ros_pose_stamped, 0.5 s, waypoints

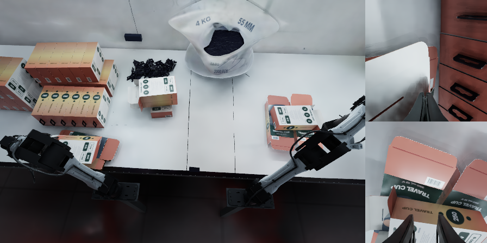R 259 -617 177, 13 6 -99, -32 95 1, 22. L 222 641 69, 69 -3 -72, 72 -3 69, 3. Camera -171 -16 987, 49 3 -87, 5 -100 -1
right_pose: {position: {x: 0.2588, y: -0.6167, z: 0.1771}, orientation: {x: -0.159, y: 0.985, z: 0.018, w: 0.067}}
right_gripper: {position: 0.0222}
left_pose: {position: {x: 0.2223, y: 0.6411, z: 0.0690}, orientation: {x: 0.668, y: 0.643, z: 0.259, w: 0.271}}
left_gripper: {position: 0.0026}

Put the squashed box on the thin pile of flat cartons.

right_pose: {position: {x: 0.2594, y: -0.6163, z: 0.1774}, orientation: {x: -0.160, y: 0.985, z: 0.018, w: 0.069}}
right_gripper: {position: 0.0216}
left_pose: {position: {x: 0.2197, y: 0.6301, z: 0.0507}, orientation: {x: 0.660, y: 0.644, z: 0.242, w: 0.302}}
left_gripper: {position: 0.0000}
